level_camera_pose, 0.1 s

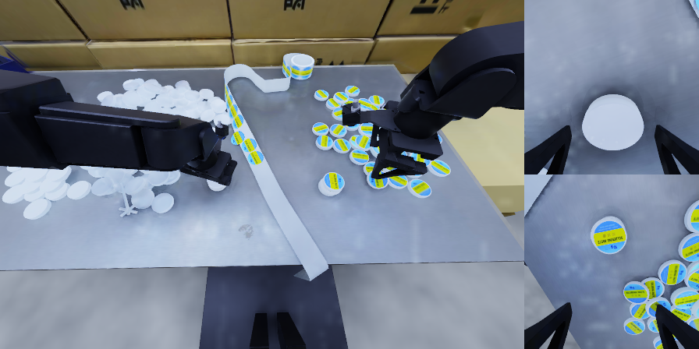R 227 277 190, -1 100 0, 27 0 96, 77. L -130 397 211, 1 100 0, 95 -1 -32, 76. Base. Camera 428, -1 87 49, 100 1 0
R557569297499600500527500596077 L467599303501600500595499468076 B500500500

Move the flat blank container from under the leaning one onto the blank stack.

R557569297499600501527500596078 L467599302500600499595500469078
